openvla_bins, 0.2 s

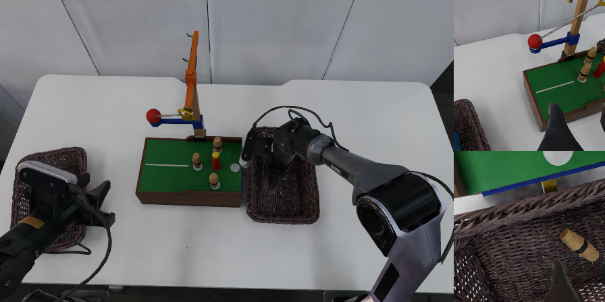R 122 41 856, -4 33 94, 27 -90 33, 37. L -251 62 607, 27 -45 85, 95 29 -14, 37. Camera 884, 1 -48 -88

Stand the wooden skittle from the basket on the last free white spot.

131 127 132 132 120 84 98 128 128 128 128 128 128 97
